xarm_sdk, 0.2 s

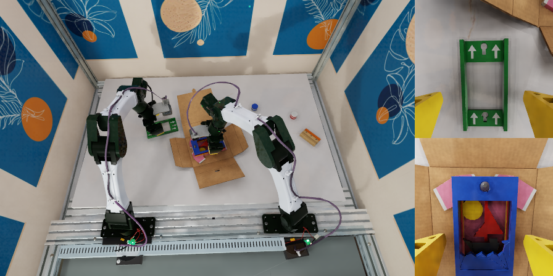R 341 -5 46, -9 32 -94, 97 26 0, 87. L 446 218 56, 10 -33 -94, -96 -27 -1, 92. Camera -170 -9 956, 50 1 -86, -2 -100 -2
right.set_servo_cartesian([340.7, -5.2, 46.3, -180.0, -19.2, 105.0])
right.set_gripper_position(795)
left.set_servo_cartesian([445.8, 217.8, 55.7, -179.6, -20.2, -74.4])
left.set_gripper_position(842)

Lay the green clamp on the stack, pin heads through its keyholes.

right.set_servo_cartesian([341.7, -9.3, 88.8, -180.6, -19.1, 104.5])
right.set_gripper_position(799)
left.set_servo_cartesian([445.8, 217.8, 55.7, -179.7, -20.2, -74.3])
left.set_gripper_position(850)
